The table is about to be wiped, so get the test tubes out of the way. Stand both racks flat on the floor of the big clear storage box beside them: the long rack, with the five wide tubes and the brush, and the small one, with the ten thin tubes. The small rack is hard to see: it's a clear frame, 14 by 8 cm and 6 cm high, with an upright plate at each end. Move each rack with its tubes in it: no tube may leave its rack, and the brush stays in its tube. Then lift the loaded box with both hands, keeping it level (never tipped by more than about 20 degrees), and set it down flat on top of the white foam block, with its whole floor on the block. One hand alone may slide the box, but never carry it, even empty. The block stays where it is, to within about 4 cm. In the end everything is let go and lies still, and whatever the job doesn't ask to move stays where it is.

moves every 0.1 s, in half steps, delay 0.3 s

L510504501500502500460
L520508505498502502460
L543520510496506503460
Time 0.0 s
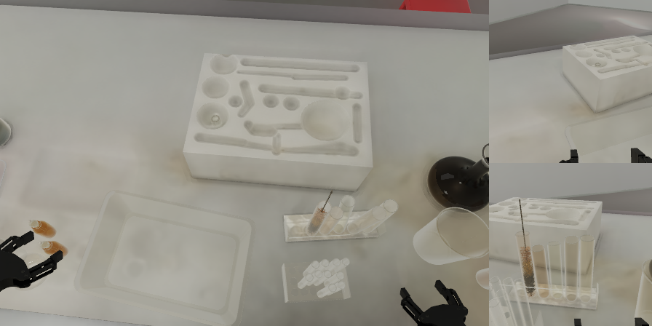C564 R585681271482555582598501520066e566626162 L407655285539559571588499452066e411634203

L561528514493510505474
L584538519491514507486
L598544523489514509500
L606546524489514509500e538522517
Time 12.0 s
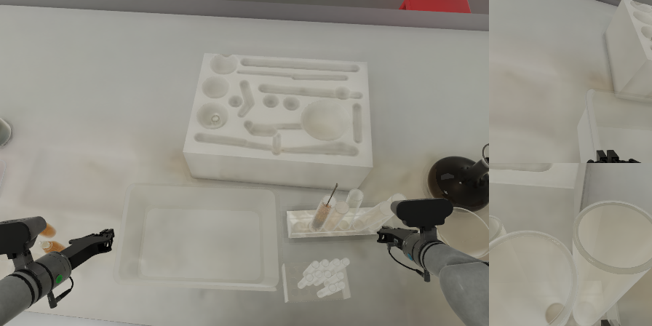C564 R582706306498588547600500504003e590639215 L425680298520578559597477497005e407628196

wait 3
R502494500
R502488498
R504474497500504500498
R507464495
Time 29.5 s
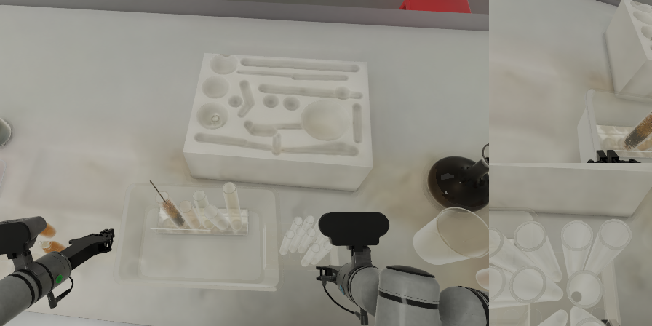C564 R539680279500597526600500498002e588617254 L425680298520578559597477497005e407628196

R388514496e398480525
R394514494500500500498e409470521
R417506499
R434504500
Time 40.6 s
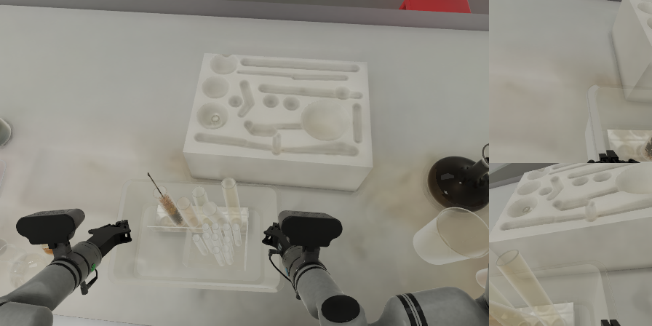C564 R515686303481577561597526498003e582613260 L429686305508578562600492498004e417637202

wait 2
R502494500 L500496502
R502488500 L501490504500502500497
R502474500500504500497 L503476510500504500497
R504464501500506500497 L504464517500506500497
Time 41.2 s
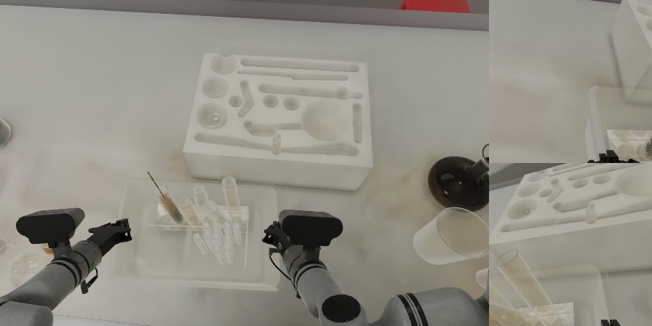C564 R515685303481576562597526498003e582612260 L430685305508578563600492498004e416637203

R508448503502508500497 L509448525502508500497
R512438504500508500497 L513438528500508500497
R517426512500506500497 L520424535500508500497
R522418519500506498497 L525416540500508502497
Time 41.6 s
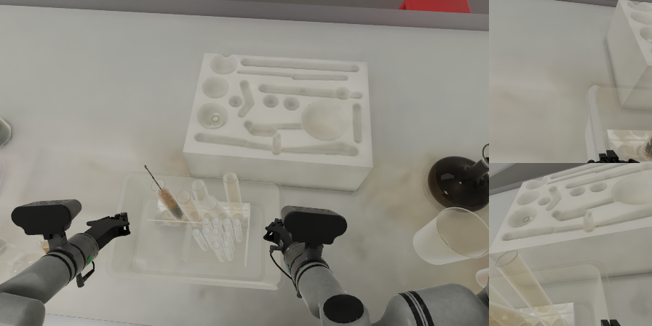C564 R516679303483576562596526495003e582610262 L430679308510577562599491495004e412636208

R530418530 L531416544502506502497
R533422539e536452499 L535418545
R540430550e548456488 L540426550
R543438556500498500497 L543432556e521464616
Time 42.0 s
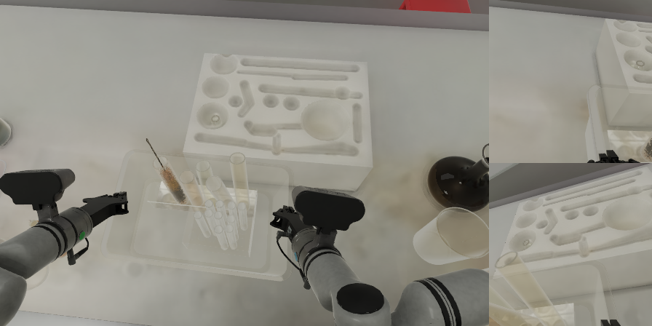C564 R520664306486576563596526489003e583601265 L434664315513578562599491491004e405631225

R548448565 L549442561502500502497e535464607
R549454573500498502497 L550448565
R549464577 L550458567500498500497
R548468579500498502497 L549464571
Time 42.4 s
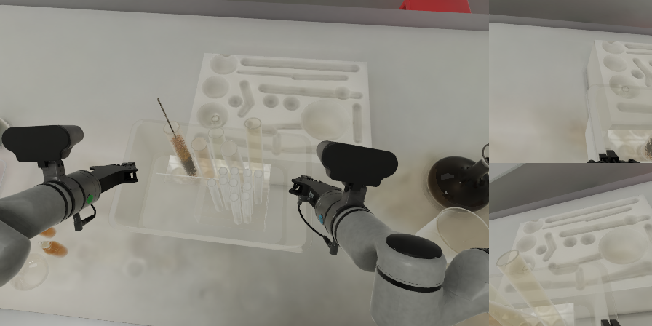C564 R526651316486576563596525491003e591592263 L441651324513578562599491491004e405625245

R548478581 L549474575502498502497
R548482585e502506498 L548478579
R546490585e491512505 L548486581
R542498582 L544492582
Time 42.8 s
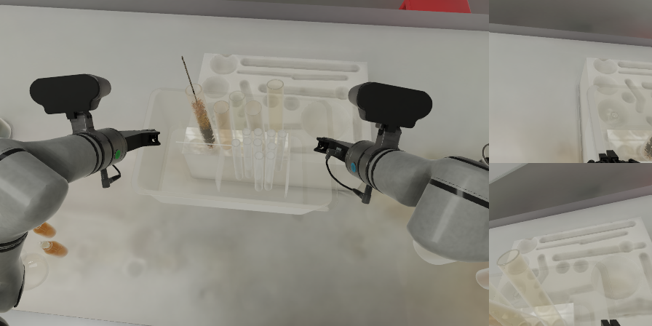C564 R538642334484577562597525494003e598586259 L453643340512578562599491493004e415616264

R538502580 L542500582
R536502579 L538500581
R528508568 L529504570
R519510557 L522506561502500500497
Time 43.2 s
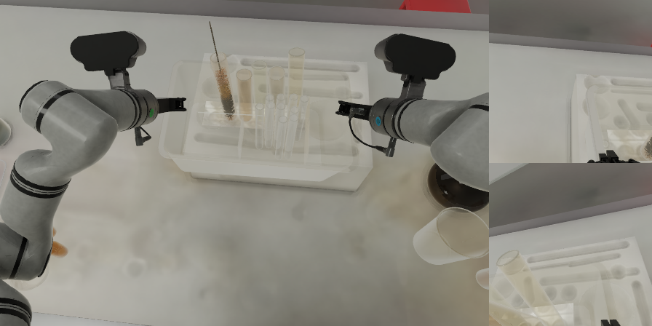C564 R548641351485577562597525493003e596587260 L463641356512578562599491493004e425609274

R514512548502502502497 L517510553
R513512542 L516510546500500502497
R511516540502502500497 L513516542
R509520537 L511520540502502502497
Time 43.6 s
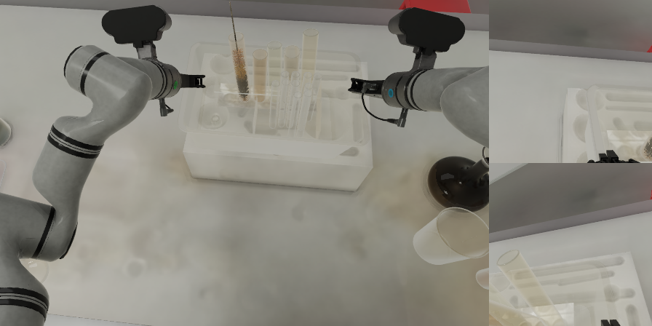C564 R555643364485577562596525493003e590587264 L470643370513577562599490492004e434604279

R503522527 L505524525
R498524516504502501497 L500526512
R495524509 L497526506
R495524509 L498528502
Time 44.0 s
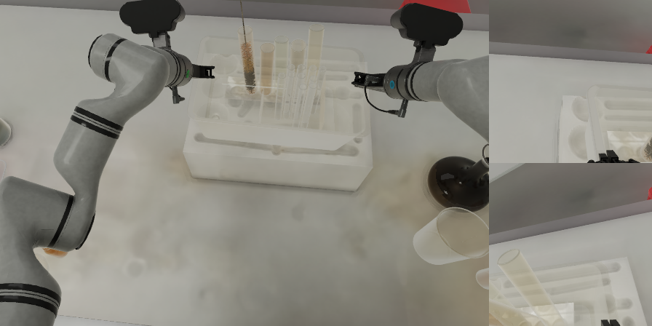C564 R559648370485577562596525491003e584589267 L473647378513577562599491491004e441600281

R495518507 L498524500
R495514507 L498520500
R497508510 L498514500
R495506509 L496512499
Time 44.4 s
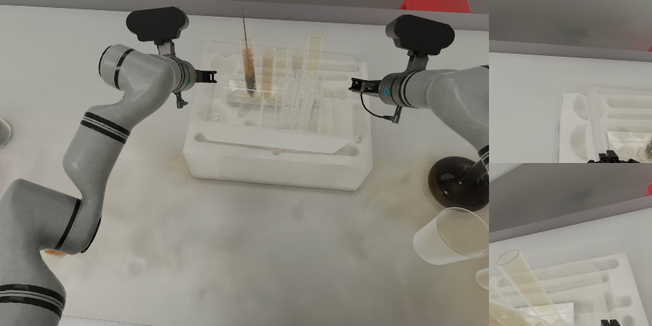C564 R559653371486577562596525490003e583591267 L474652380513577562599491491004e442602280

R495504505 L496510498
R495502505 L497510496
R496502503 L497508496
R496502503 L497508496
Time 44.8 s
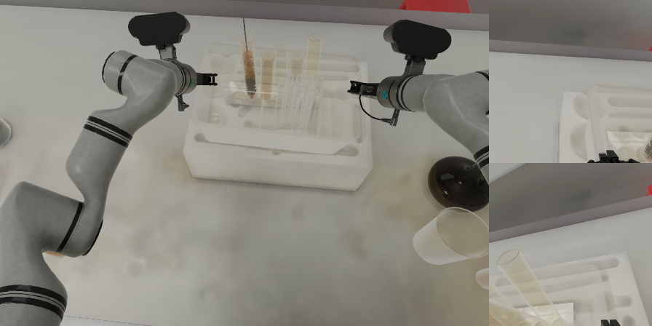C564 R559655371486577563596525490003e583593267 L474654380513577563599491491004e442603280

R496502503 L497508496
R496502503 L497508496
R496502503 L497508496
R496502503 L497508496
R496500501 L499506496
L498504498
L498504498
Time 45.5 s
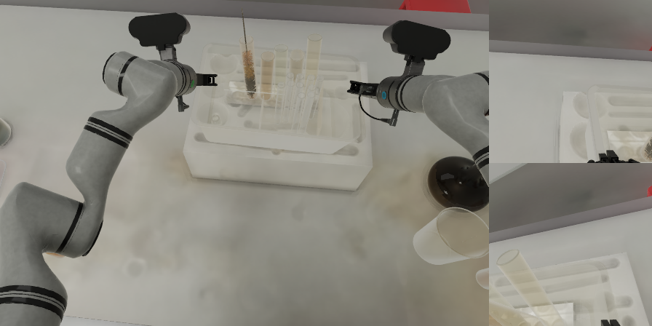C564 R559655372486576563596525491003e583593267 L474654380513577563599492490004e442603280

L498504498
L498504498
L498504498
L498504498
L498504498
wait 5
R498500500500500500527 L498502498498500500527
R498500500500500500527 L498502498498500500527
R498502500498498500520 L503492504502500498519
L511484509506502499500
L507490507
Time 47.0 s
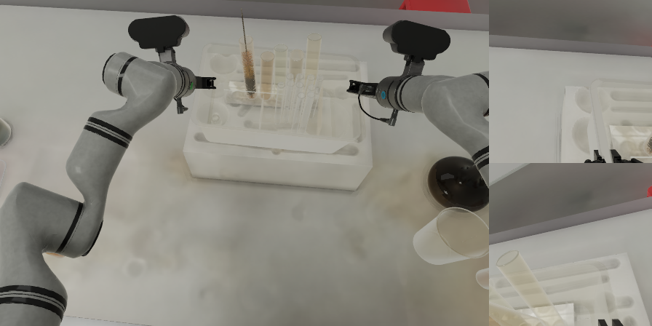C564 R559655372486576564596526490017e583593267 L472657379512579561599492491018e442603280

L504496502
L504496502
R503492494 L502490496
R503486490 L499484490
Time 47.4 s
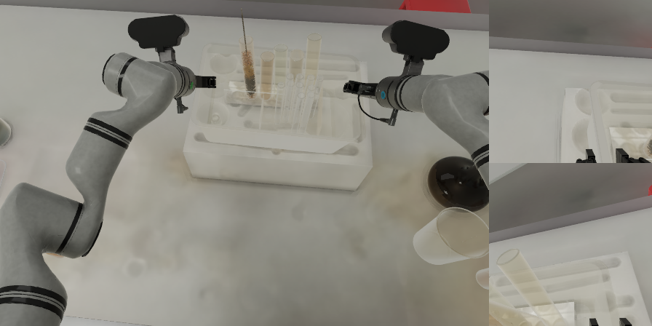C564 R558655372486576563596526491029e582593267 L473656379512578562599492491029e441604280

R513468477 L491468479
R518456466 L488456468
R524446451 L486446452
R524444437 L484446437
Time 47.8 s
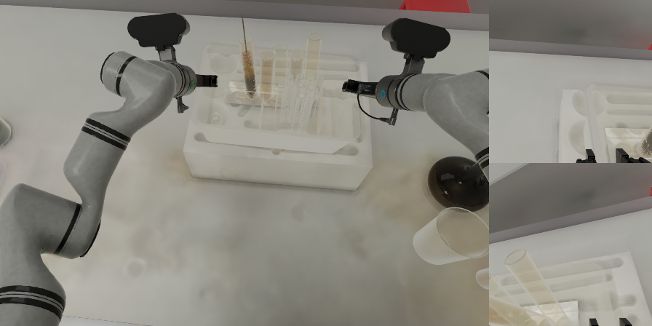C564 R557653370485576563596527491029e585592266 L474653378513577562599491490029e440604279

R524456439 L482458439
R521468444 L483470443
R517482460 L487484458
R515488476 L491492475
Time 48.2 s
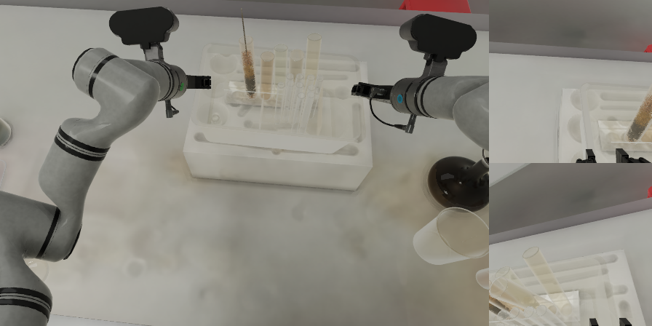C564 R558642359484576563596527491029e596588261 L472641367513577563599491490029e434605278

R510496487 L495498489
R506500497 L496500498
R504502501
R504502501
